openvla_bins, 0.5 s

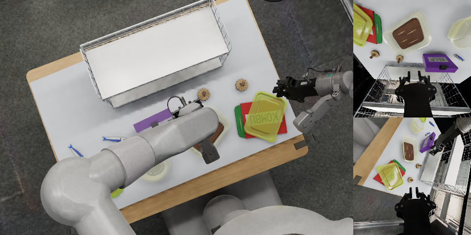R 294 -73 1198, -61 6 79, -67 -57 -48, 13. L 28 -30 1251, -7 -17 98, -88 47 2, 27. Camera 1378, 0 -8 -100

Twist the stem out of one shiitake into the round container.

128 127 128 128 128 128 45 154 110 152 136 123 174 95
